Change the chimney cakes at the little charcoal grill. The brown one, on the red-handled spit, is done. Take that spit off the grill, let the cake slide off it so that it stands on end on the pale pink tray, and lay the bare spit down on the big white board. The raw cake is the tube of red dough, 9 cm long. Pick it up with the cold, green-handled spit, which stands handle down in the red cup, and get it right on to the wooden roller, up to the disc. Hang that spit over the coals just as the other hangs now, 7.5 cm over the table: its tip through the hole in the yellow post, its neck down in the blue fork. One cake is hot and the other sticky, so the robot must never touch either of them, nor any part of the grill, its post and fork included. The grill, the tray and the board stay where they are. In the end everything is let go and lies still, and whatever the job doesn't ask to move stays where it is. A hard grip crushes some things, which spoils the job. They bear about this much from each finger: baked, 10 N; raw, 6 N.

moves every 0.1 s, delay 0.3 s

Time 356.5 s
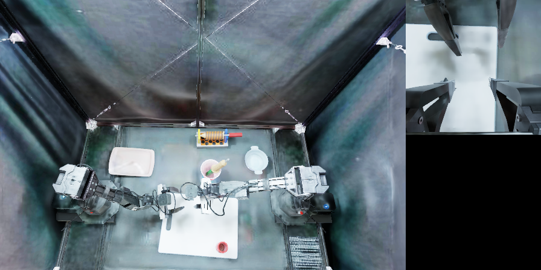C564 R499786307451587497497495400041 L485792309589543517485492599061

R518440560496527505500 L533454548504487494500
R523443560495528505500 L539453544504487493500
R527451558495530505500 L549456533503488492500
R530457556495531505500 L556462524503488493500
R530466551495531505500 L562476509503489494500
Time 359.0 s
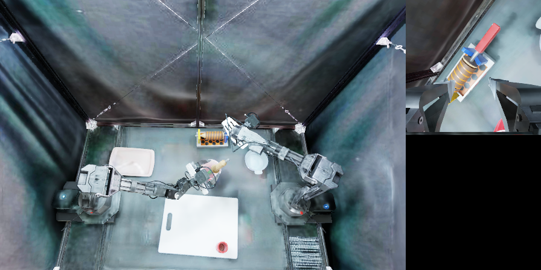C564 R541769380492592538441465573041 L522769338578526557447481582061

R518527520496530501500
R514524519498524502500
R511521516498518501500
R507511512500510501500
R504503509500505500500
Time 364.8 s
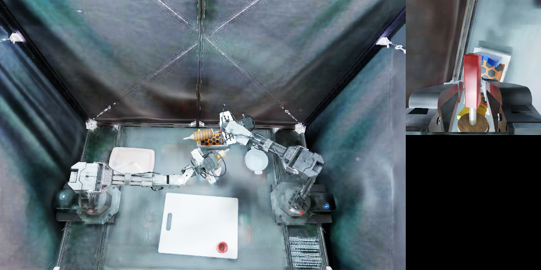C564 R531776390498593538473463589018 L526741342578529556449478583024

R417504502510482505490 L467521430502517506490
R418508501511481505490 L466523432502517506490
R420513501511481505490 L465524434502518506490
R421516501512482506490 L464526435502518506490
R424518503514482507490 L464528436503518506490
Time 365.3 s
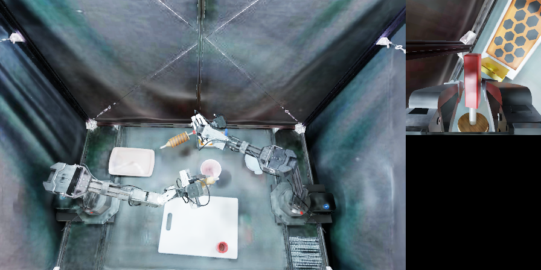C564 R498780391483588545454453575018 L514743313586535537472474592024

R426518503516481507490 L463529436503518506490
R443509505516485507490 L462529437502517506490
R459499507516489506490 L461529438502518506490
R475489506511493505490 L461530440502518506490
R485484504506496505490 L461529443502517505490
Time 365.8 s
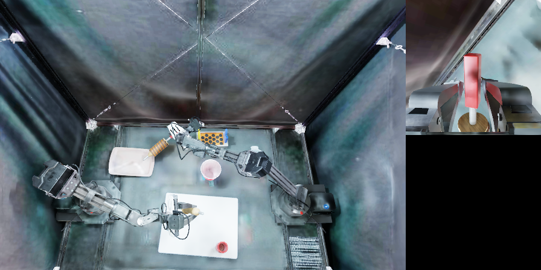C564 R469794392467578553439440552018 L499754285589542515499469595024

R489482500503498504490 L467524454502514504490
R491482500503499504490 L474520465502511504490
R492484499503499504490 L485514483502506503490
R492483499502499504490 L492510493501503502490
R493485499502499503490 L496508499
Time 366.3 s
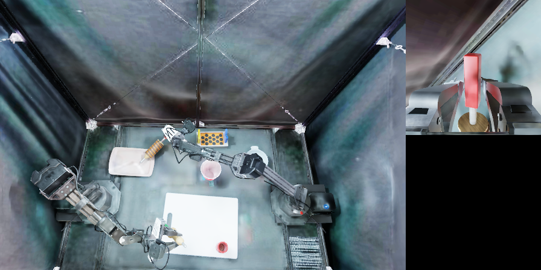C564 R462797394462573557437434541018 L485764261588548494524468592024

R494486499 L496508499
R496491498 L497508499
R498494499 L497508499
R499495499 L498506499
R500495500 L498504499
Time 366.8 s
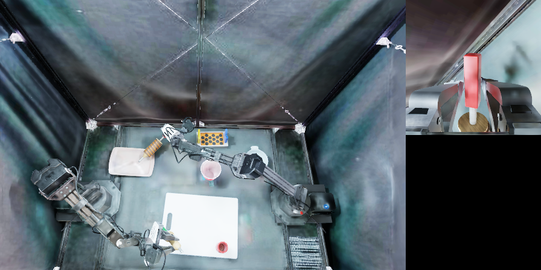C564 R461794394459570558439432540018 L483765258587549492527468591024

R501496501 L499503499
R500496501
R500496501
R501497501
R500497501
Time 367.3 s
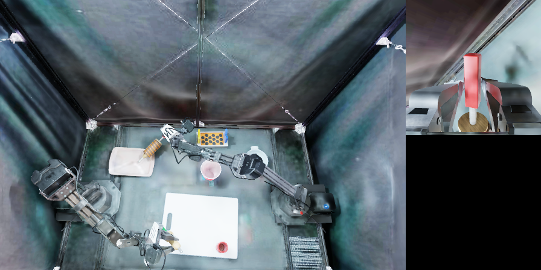C564 R460794394459570558438432539018 L482767258586550492528467590024

hold
hold
hold
R500498500506500501490
R500495500513500502490
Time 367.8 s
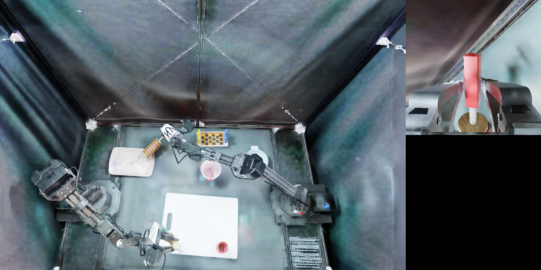C564 R460793394459570559439431539018 L482767258586550492528467590024

R499492497519498501490
R497490492521496499490
R496486490523495498490
R497483489524495497490
R497482489524494496490
R496479489525494495490
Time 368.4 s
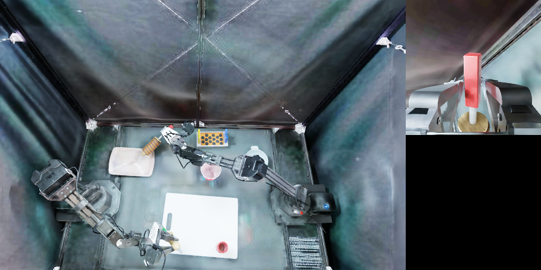C564 R460788394456553572443421523018 L482767258586550492528467590024

R496478488525494494490
R495478485524495494490
R493477483524494494490
R491479480524494493490
R488479478524493493490
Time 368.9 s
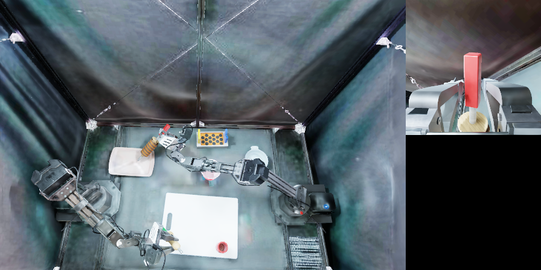C564 R457777390450526583441420490018 L482767258586550492528467590024

R487481476523492493490
R485484474523492492490
R485486473522491492490
R484488472522491491490
R482491471522491490490
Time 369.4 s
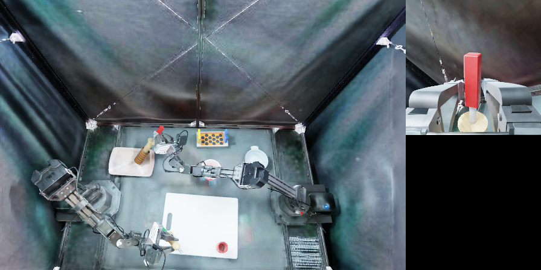C564 R452765382442501582438434458018 L482767258586550492528467590024

R482494471521492490490
R481496472519492490490
R480499472517495488490
R478501472516499487490
R478506472514501488490
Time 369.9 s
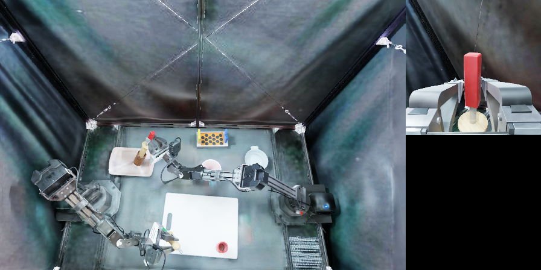C564 R444756370431484571440458432018 L482767258586550492528467590024

R478512472512501488490
R480513474511502489490
R481513476510502489490
R489496485506501493490
R497480492502500497490
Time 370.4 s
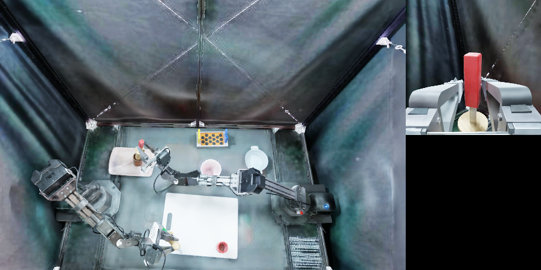C564 R436750358427479565436486424018 L482767258586550492528467590024

R504461499
R508439501
R513437495496501498490
R516446489493501493490
R520483476488500486490
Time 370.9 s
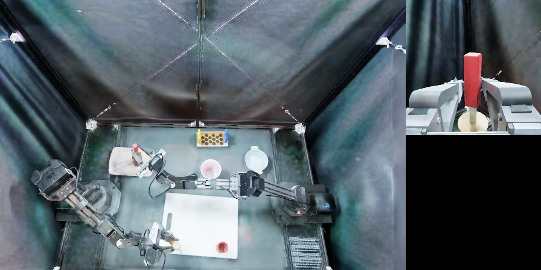C564 R433742353425481564435498424018 L482767258586550492528467590024

R523518465483499479490
R526548459480499474490
R529557458480498473490
R533561461480498473490
R537562464480499473490
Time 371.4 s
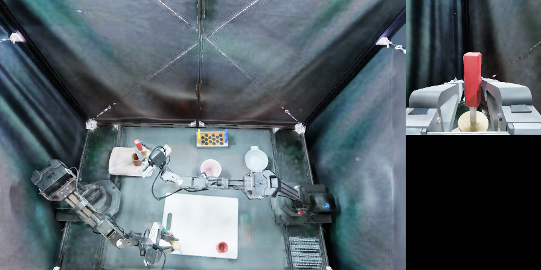C564 R442728346425504566434500425018 L482767258586550492528467590024

R539563463480498472490
R540565462480498471490
R541563462480497472490
R543564461480496472490
R544564463481496472490
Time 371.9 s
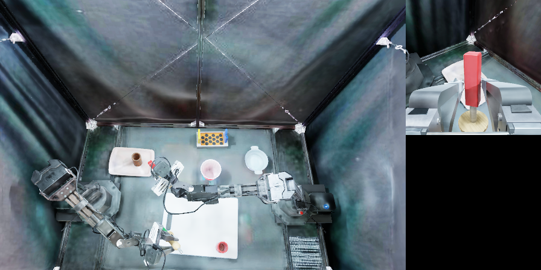C564 R457750330434551556438505422018 L482767258586550492528467590024

R545563464481496472490
R545564463481495471490
R546564463480495471490
R545567466481496472490
R545573470482496473490
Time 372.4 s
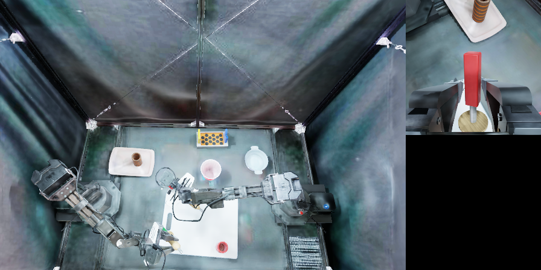C564 R475772314459585532445505416018 L482767258586550492528467590024

R536569478487497477490
R528560488491499482490
R518543496495500488490
R513532500497501492490
R509523503499501494490
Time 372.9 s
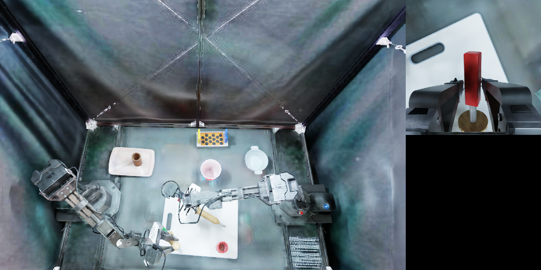C564 R491791300486599508454500411018 L482767258586550492528467590024

R509523503499501494490
R509522503500501494490
R509522503500501494490
R506516502500501496490
R504510502
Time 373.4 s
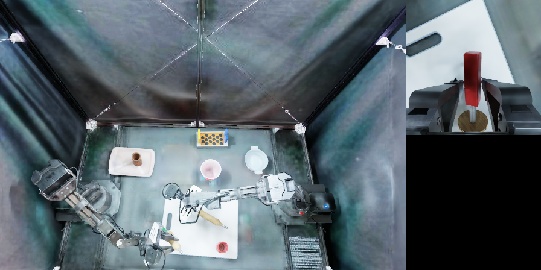C564 R493796299490599505454500411018 L482767258586550492528467590024

R502505501
R501502500
hold
hold
hold
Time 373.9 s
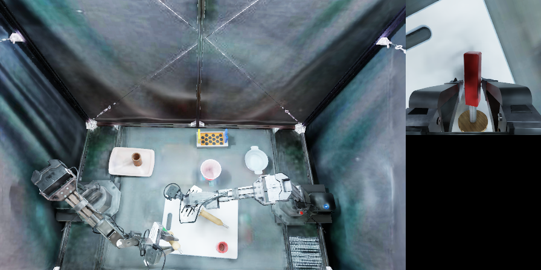C564 R495800300494600505454502411018 L482767258586550492528467590024

R502508500499500499490
R504516500
R504518501
R503515501
R501510501
R500507501
R500506501
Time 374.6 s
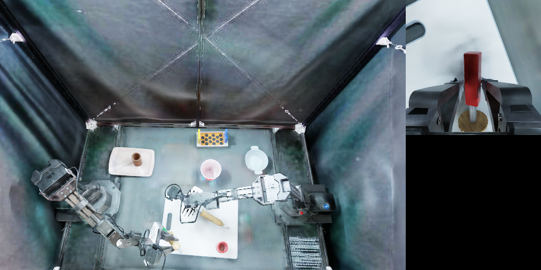C564 R496805300495600504453502412018 L482767258586550492528467590024

R500504501
R500503501
R500503500
R500502500500500499526 L517499498502498499490
R500502500500500499526 L533500496503497499490
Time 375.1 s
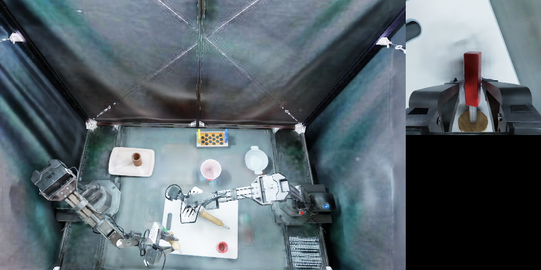C564 R496807300495600504453501412018 L482767258586550492528467590024

R501501500500500500521 L554497496505495497490
L567495499506494495490
R499481500 L572494504509494494490
R500463500 L573491508511494494490
R507442506495505506500 L566488519517494494490
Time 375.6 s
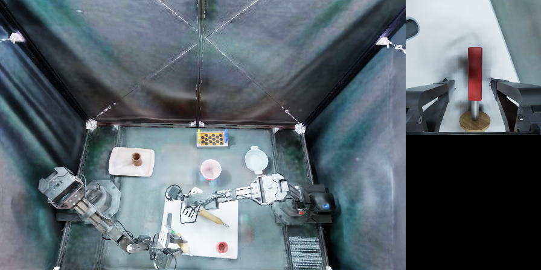C564 R496808300496600504453502412042 L494769256587550497525463589024

R514430512489509513500 L558486528522494494490
R525434520484513517500 L544493532526494496490
R531443523482516519500 L534499532527494497490
R534451520482517520500 L523502531527494499490
R535454517482517520500 L516501532528495500490
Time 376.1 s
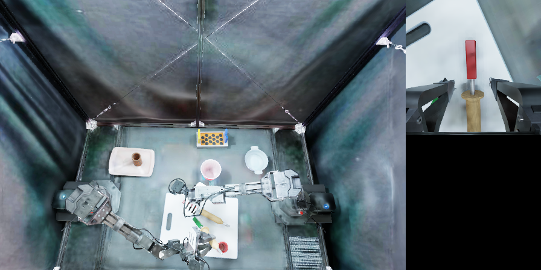C564 R500792302490599496448491415043 L521769262589543515516439577024

R536458515482517520500 L513494533528496500490
R535461514482517520500 L514488534528496500490
R533466512483517520500 L519480534527497500490
R530470511484517519500 L523474534526499499490
R519481506487514515500 L523474528521500499490
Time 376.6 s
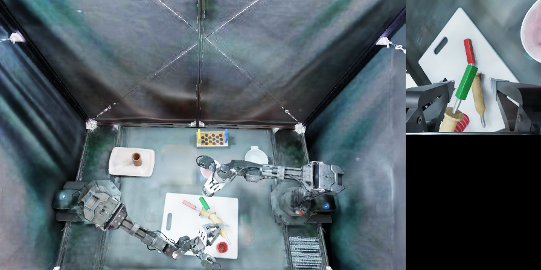C564 R515771311458588476437453437043 L529773276586534538516411544024

R509491502490511511500 L521475523516500498490
R503500499494506506500 L514480513508500497490
R500502499497502502500 L507484506503499497490
R500503500 L503486503
R500504500 L502486502
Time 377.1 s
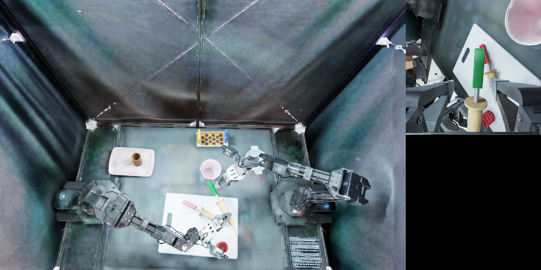C564 R524760315434570472441429462043 L537769287585522547519402512024

R500504500 L502486502
R500504500 L501487502
R499503499 L501489501
R500503500 L501490501
R500503500 L500492501
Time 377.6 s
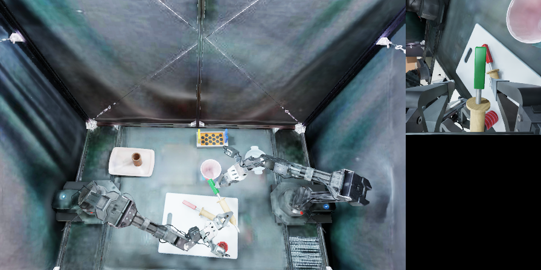C564 R524760315432568472442427463043 L538768288585520548518402510024

R500502500 L500493501
L500493501
L500495501
L500496501
hold
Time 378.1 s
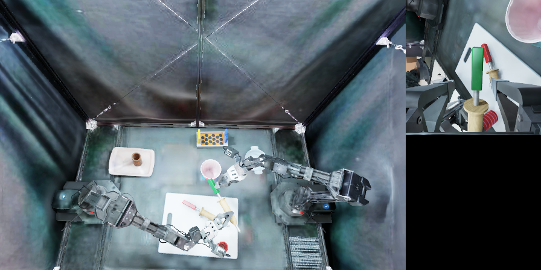C564 R524760315433569472441428464043 L539767288585520548517402510024

hold
hold
hold
hold
hold
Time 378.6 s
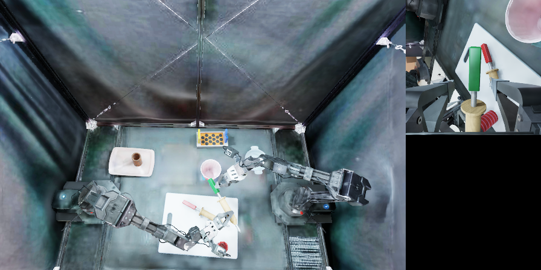C564 R524761315433569472441428464043 L538766288586519548516402510024

R492508498
R483515496499501500500
R482517494
R484513491
R489509493
R492505494
R495501495
R497499495
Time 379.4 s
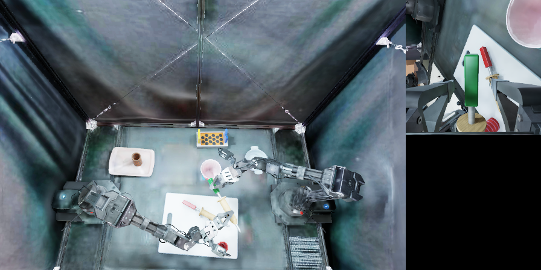C564 R519767314433569472440428465043 L539766288585519548516402510024

R498498496
R498498496
R498498496
R498498496
R498498497
hold
R499499499500500500460
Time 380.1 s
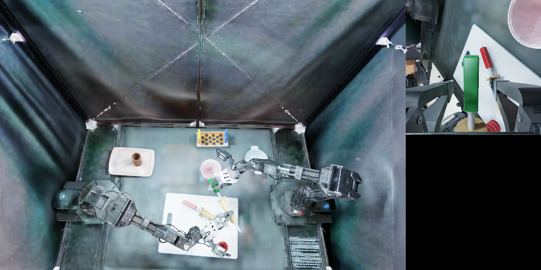C564 R518768314433569472440428465043 L539765288585519548516402510024

R499498500500500500460
R499498501500500500471
R499498501500500501487
R499498500500500501489
R499499501500500500490
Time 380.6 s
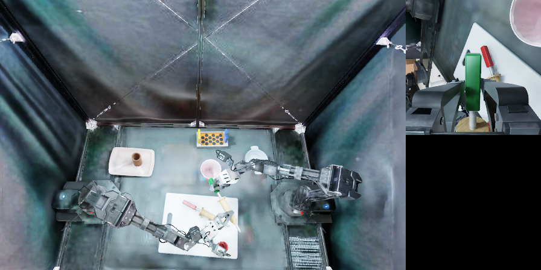C564 R518768313433569472440428465013 L539765288586519548516402510024

R500499501500500500490
L500501500499500500530
L500501500499500500530
L500501499500501500525
L500500500500500500506
hold
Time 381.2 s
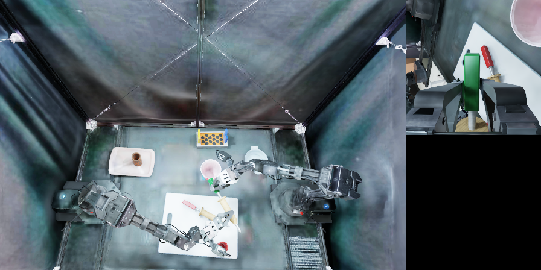C564 R518768313433569472441428465011 L539765288586519548517402510038

L499502499
L499502499
L485498492
L470495485
L451493480
L439494478
R501491497501497507490 L432495485
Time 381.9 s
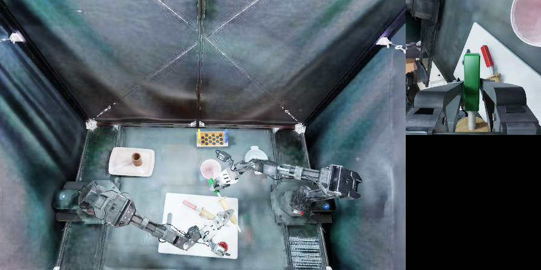C564 R518768313433569471441428465011 L536764288585519549516402511053

R502483495503495513490 L430496491
R506476492503493520490 L430497494
R508474490503492523490 L430498495
R508473489503492525490 L429500495
R509474487502493525490 L429500495502501502500
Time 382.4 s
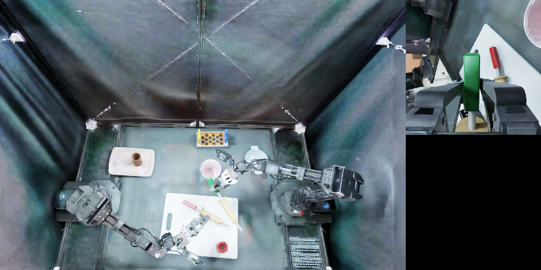C564 R517763311427562470452423459011 L510758282586518548515402512053

R509476485502493525490 L430500495502501502500
R509476484502493526490 L430501495503501502500
R508477483502493527490 L432502495503500502500
R509479482502494527490 L435502495503500502500
R509479481502495527490 L448503497504500503500
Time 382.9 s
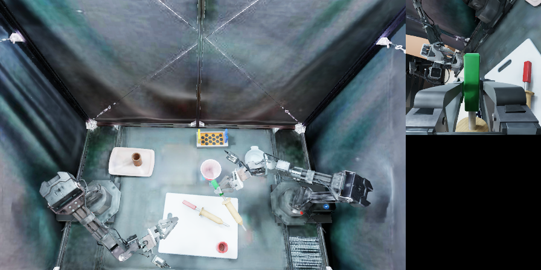C564 R520750306413532462492416447011 L480754279586519548514402513053

R509480480502495527490 L460504500504500502500
R509483477502494527490 L479506501505500502500
R510485474503494527490 L491507501505501502500
R511487472503495526490 L497509500505501502500
R512488470504495526490 L498509499505501502500
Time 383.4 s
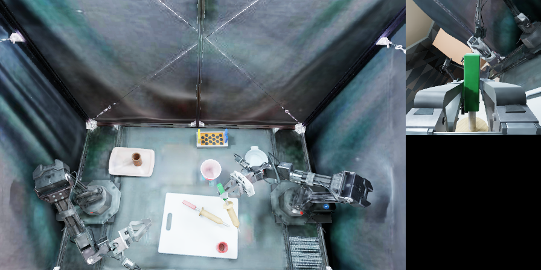C564 R523738299411496455534427440011 L456751277586520547515402514053

R511491466506496524490 L499508499505501502500
R511494463507496523490 L499508499505501502500
R509501466507497516490 L499507498504501501500
R507506470507497510490 L500505498503501501500
R504508482504498504490 L500502499
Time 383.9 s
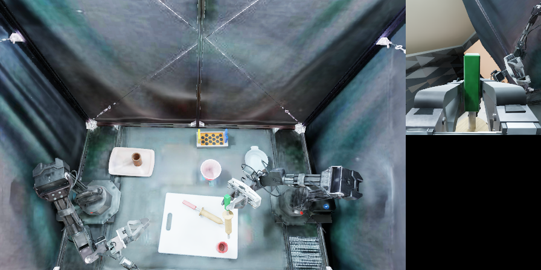C564 R526730287423465446564457437011 L455752278586520548515402513053

R503506492
R503505498
R503504498
R503504498
R503504498
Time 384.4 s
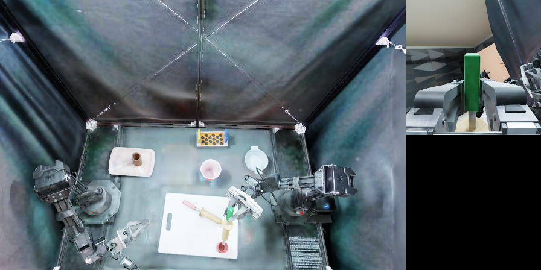C564 R528730278430460441571472435011 L455753278586519548516402511053

R502505498
R502504498
R501503499
hold
hold
hold
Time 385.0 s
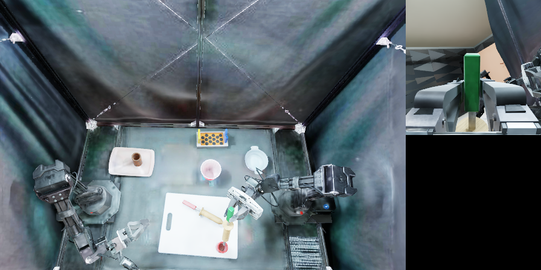C564 R528731278430460441571471436011 L455753278586519548516402510053

hold
R499501486507501499490
R497503472514501499490
R498505459519500499490
R497506455522500500490
R496509457522500501490
R496513458522500501490
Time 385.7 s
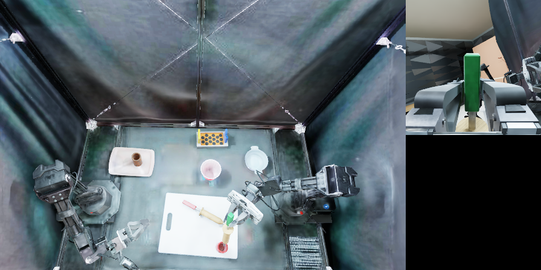C564 R528734271429468438570476432011 L455753278586519548516402510053

R497521467517500501490
R498526475512500502490
R496527488505501501490
R497527496
R498523500
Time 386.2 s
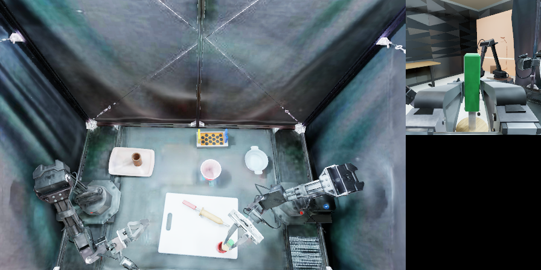C564 R528743253429489430570499429011 L455753278586519548516402510053

R499519501
R495511501499500498490
R491506503498499495490
R484501505497500493490
R477497508497501491490
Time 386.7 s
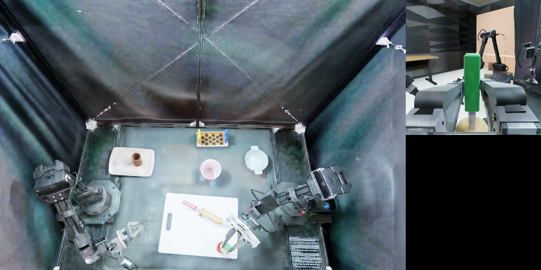C564 R527754251429491431570501428011 L455753278586519548516402510053

R470498510497501489490
R467498511496501488490
R462501512496501485490
R459504513495501483490
R458508514495501482490
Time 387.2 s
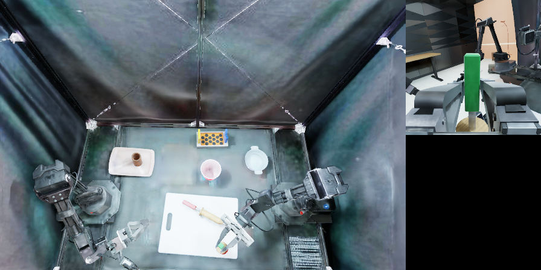C564 R521757252429499430570487429011 L455753278586519548516402510053

R459510514496501482490
R460513514496501482490
R461514514496500483490
R463515514496500483490
R464516514496501483490
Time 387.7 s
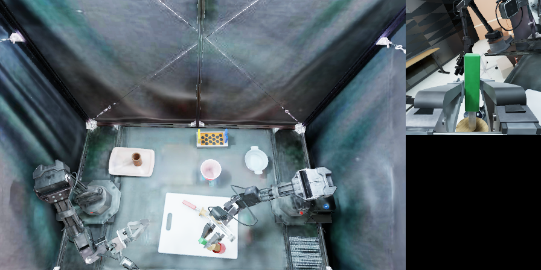C564 R505763256431516429561460432011 L455753278586519548516402510053

R465517513496501483490
R467518513496501483490
R469520513496501483490
R469520513496501483490
R471521512496500484490
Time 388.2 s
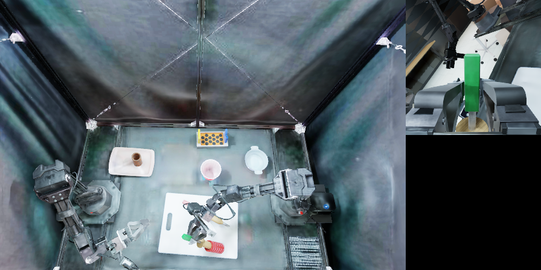C564 R492775259440531427543436437011 L455753278586519548516402510053

R473519511496500485490
R477518511496500486490
R479515511497501488490
R484505509497501489490
R488496507497501489490
